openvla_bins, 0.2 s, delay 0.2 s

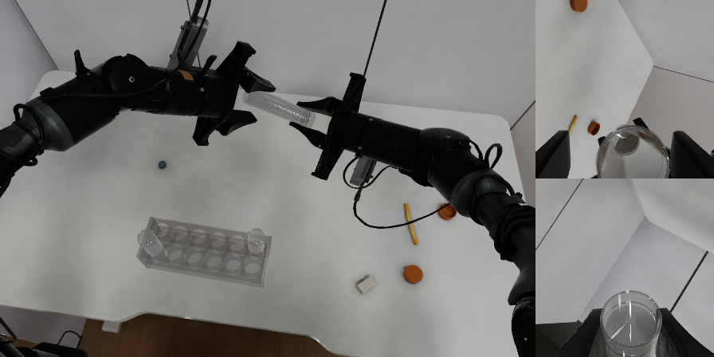R 56 -100 624, -73 -33 60, -35 93 9, 27. L -17 -120 596, 69 -6 72, 47 -71 -52, 53. Camera 749, 0 -50 -87

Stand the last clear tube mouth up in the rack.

128 128 128 128 128 128 55 128 128 128 128 128 128 137
